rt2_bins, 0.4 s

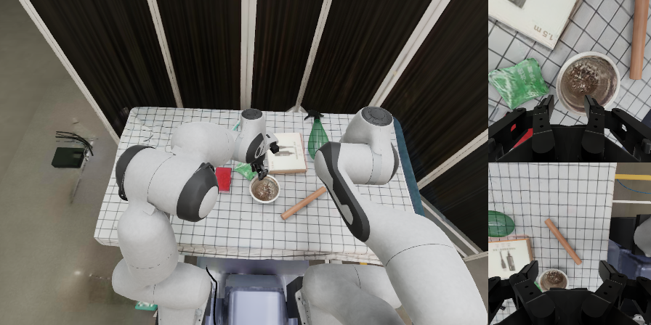R 336 -256 324, 2 0 -100, -100 1 -2, 85. L 452 -14 113, -15 -11 -98, -84 -52 19, 44. Camera -86 44 1150, 49 0 -87, 2 -100 1

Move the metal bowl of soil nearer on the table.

0 128 128 128 128 128 128 0 128 128 128 128 128 128 123
